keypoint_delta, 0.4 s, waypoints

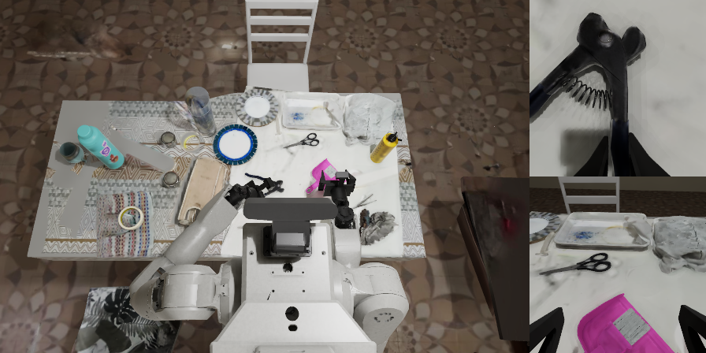R 285 1257 468, -2 34 94, 100 0 2, 89. L 2 1387 415, 48 85 24, 43 1 -90, 16. Camera 1409, 1 94 34, 100 -1 0

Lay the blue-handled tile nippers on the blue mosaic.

R500500500496500500504500500 L501479502495498519509497490
